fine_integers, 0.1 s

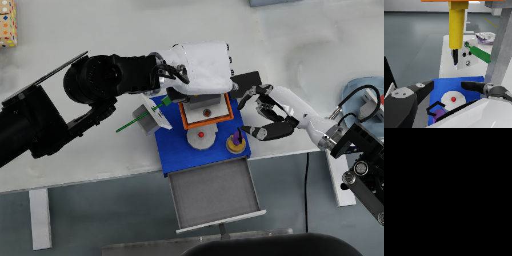R 408 -74 185, -10 97 -20, 99 10 0, 33, tips -15 117 192, -16 177 201, -26 128 150, -48 134 144, -69 139 137. L 414 -1 303, -19 -5 -98, 19 -98 2, 51, tips 57 120 194, 59 192 202, 60 136 146, 80 139 136, 101 145 128. Camera 95 35 1181, 29 -1 -96, -5 -100 0
40836,-7397,18546,-12727,-14097,-10359,3316,-1514,11746,19232,-1580,17699,20083,-2632,12767,14980,-4776,13417,14364,-6880,13945,13747,41373,-72,30343,30763,2896,-3026,5103,5740,11991,19358,5943,19221,20171,5983,13550,14628,7976,13943,13637,10068,14475,12849

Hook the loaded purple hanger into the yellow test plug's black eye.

40256,-8684,17686,-12943,-14020,-10429,3900,-1514,11790,19225,-1584,17656,20080,-2632,12768,14980,-4776,13417,14363,-6879,13946,13746,41039,222,29649,30951,2894,-3222,3432,5738,11951,19361,5946,19194,20172,5983,13550,14628,7976,13943,13636,10068,14475,12849
